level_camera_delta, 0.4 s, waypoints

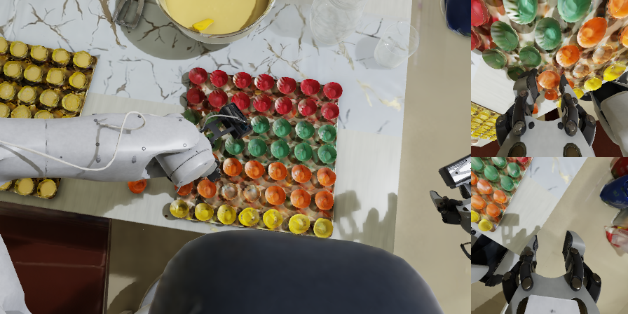R 402 828 104, -21 81 56, 90 -7 43, 52. L -57 921 174, 13 99 11, 60 1 -80, 39. Camera 980, 0 98 20, 100 0 0

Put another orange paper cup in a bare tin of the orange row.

R500500500500500500501 L500507499499500500499
